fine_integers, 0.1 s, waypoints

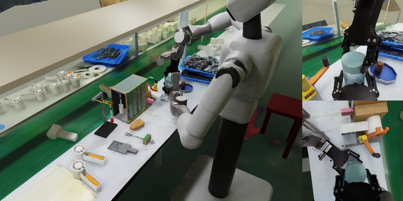R 439 -139 104, 6 34 -94, 99 -16 1, 63. L 437 -138 50, 63 -76 -14, -77 -64 0, 65. Camera -187 1022 825, 46 -69 -56, -84 -55 -1
43926,-13923,10374,-22029,-18782,-4000,6301,43701,-13822,4967,18307,-8585,15930,6494

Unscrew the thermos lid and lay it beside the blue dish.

44003,-14028,10371,-18449,-21905,-3268,2210,43747,-13770,4979,18332,-8557,15940,2400
